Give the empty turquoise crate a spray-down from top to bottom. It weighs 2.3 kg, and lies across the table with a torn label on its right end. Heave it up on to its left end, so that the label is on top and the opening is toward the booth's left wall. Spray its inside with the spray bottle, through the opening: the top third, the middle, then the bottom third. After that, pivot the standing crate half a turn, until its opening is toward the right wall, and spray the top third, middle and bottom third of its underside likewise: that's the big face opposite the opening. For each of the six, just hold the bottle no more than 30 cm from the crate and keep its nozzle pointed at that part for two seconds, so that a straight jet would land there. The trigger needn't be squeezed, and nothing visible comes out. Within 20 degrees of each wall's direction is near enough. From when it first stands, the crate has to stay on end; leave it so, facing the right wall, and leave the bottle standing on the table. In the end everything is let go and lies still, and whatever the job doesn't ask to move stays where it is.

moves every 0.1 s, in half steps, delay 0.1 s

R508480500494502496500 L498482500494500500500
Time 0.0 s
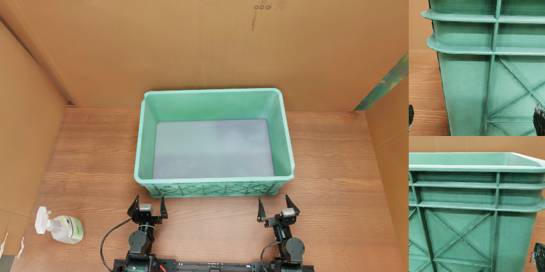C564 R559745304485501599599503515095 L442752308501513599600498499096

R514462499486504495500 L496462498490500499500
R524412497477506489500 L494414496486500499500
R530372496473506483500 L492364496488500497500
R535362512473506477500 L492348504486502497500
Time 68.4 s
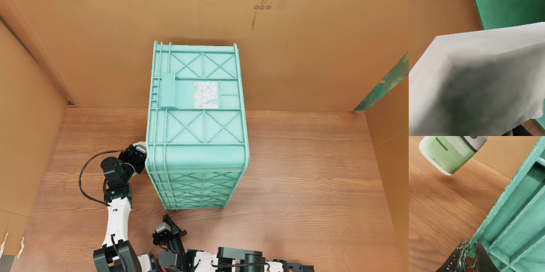C564 R455769292464519591585465540003 L426738354527533591587533463040

L424440508508506472490
L430434508510508471490
R486498505 L435428512510508469490
R472498509 L435426514508508468490
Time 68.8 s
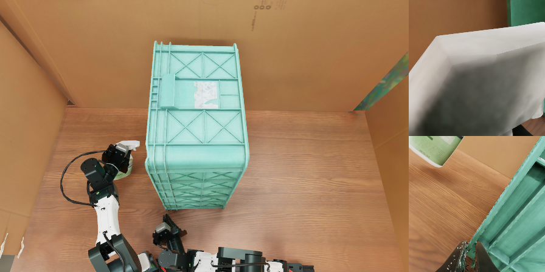C564 R455769292464519591585465540003 L415732355529528592590524465040

R461496514 L439426515506508468490
R461500522500504500500 L443418519508508468490
R468502530500508500500 L447412525508508466490
R474502537500512500500 L453414525506508466490
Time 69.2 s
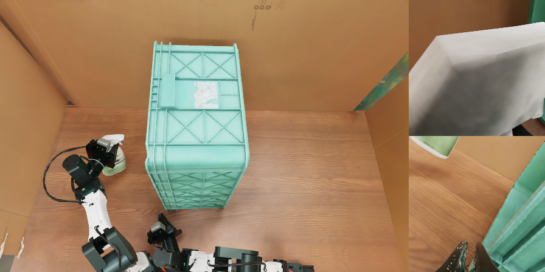C564 R448768295466519592585465539003 L404722359533519593593511465040

R484502543500516500500 L455412526504508464490
R490502547500518502500 L455410528504506464490
R494502546500520504500 L458414530504506464490
R497502548500520504500 L457416528502506464490
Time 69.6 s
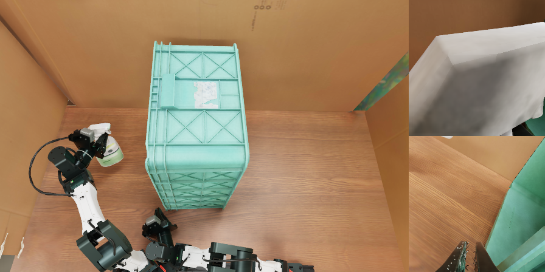C564 R446769301472520594587464533003 L398711364535513593593500464040

R497502548500520504500 L453414529502504464490
R497502548500520504500 L453416527502504464490
R500502534500516504500 L457422524500504466490
R501500518500510506500 L459430520500504468490
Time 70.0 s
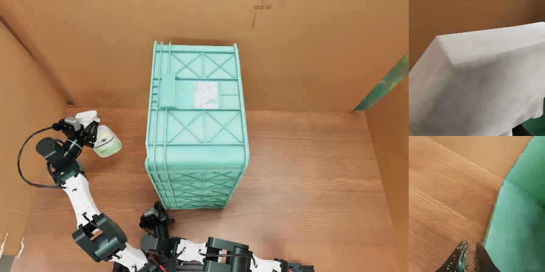C564 R446769307480520596589464526003 L392700370538506592592488463040

R515500515502512504500 L471450512499502476490
R527500521504516500500 L478470501497502482490
R546500530506524498500 L484480499497502488490
R564500539510530493500 L484484497499502490490
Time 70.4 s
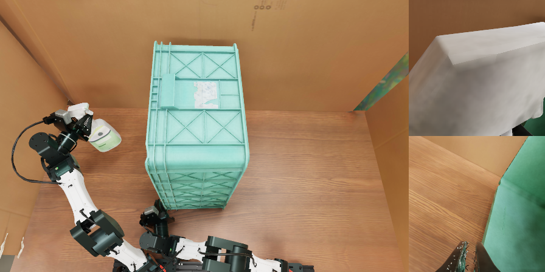C564 R446769308481520596590465525003 L391696371539503592591482462040

R588500529508532494500 L484486497500500492490
R609502520508532492500 L484486497500500492490
R635502509503532490500 L486488499
R646500502503532490500 L492490498
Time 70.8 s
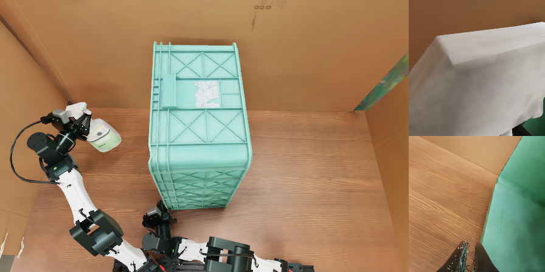C564 R452769306482520596591465524002 L389695371539502592590479462040

R623496509506532494500 L498494500
R621494510506530494500
R624494505504528494500
R613492508506526494500
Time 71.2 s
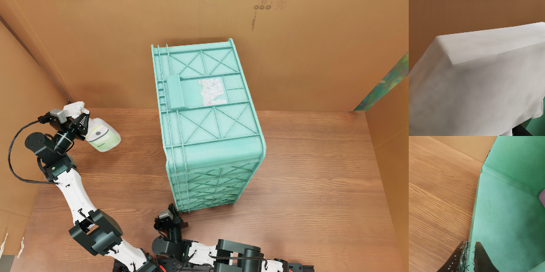C564 R464770302485524596591464523002 L389694371539502592590477462040

R613490508506520496500
R618492504504512496500
R604494506504510492500
R602492507502506492500
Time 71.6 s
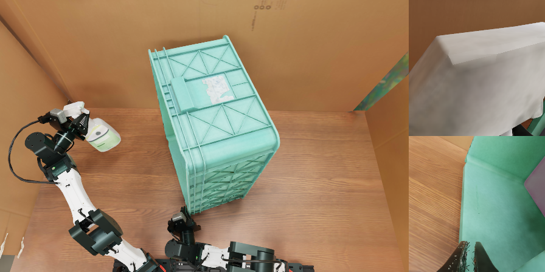C564 R477770300484525596591466524002 L389694371539502592590478462040

R606496504499500490500
R595496507499502490500
R597496509499502488500
R599498507499498490500
